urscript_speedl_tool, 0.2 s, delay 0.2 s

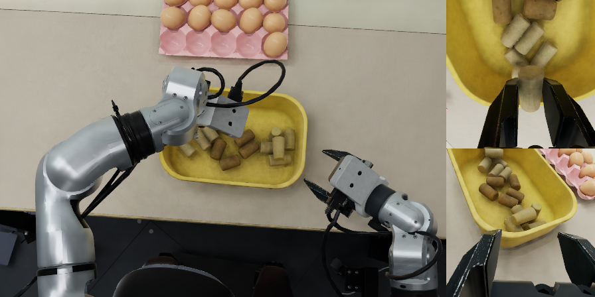R 152 801 174, -66 51 55, 55 -16 82, 50. L -53 812 251, -2 100 3, -28 2 -96, 18. Camera 904, 0 97 25, 100 0 0

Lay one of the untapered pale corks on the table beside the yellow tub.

speedl(in_tool([0.011, 0.008, 0.016, 0.29, -0.14, -0.57]), a=5) # right
rq_move(157) # right
speedl(in_tool([-0.047, 0.057, 0.001, 0.03, -0.06, 0.68]), a=5) # left
rq_move(237) # left
